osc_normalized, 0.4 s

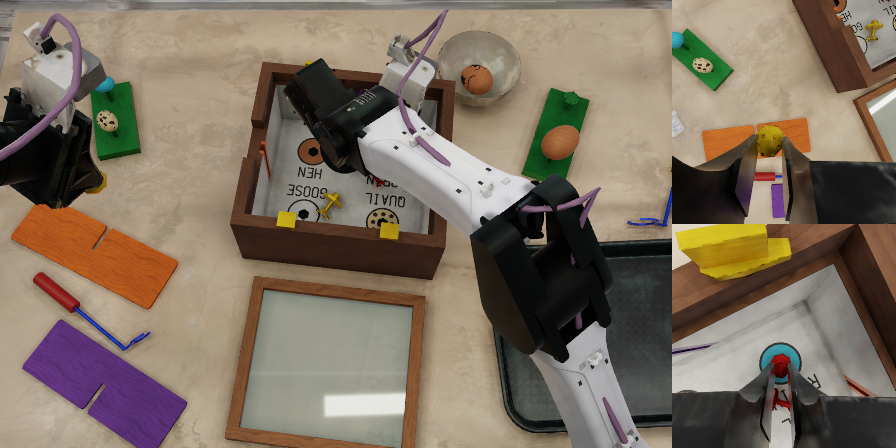R 461 -74 43, 57 -41 -71, -56 -83 3, 12. L 349 276 211, 56 -40 -72, -58 -82 0, 22. Camera 0 2 855, 40 0 -92, -1 -100 0

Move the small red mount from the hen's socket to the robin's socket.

[-0.001, 0.005, -0.006, -0.003, 0.004, 0.014, 0.42, 0.000, 0.000, 0.000, 0.000, 0.000, 0.000, 0.76]
